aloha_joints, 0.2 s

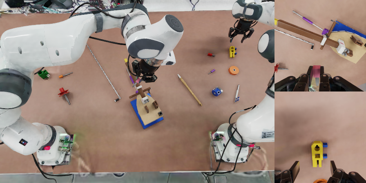R joints -3 39 -11 -88 -1 112 1, 620 -675 95, -28 -9 -96, -17 -98 14, 63. L joints -32 24 -43 -85 16 84 -38, 238 9 325, -8 30 -95, -63 -75 -19, 15. Camera -85 18 1042, 34 0 -94, -1 -100 -1
[-0.565, 0.421, -0.759, -1.483, 0.284, 1.474, -0.666, 0.18, -0.044, 0.682, -0.185, -1.527, -0.016, 1.955, 0.012, 0.75]

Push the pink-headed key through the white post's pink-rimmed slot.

[-0.679, 0.584, -0.752, -1.274, 0.365, 1.397, -0.648, 0.00, -0.044, 0.682, -0.185, -1.527, -0.016, 1.955, 0.012, 0.75]
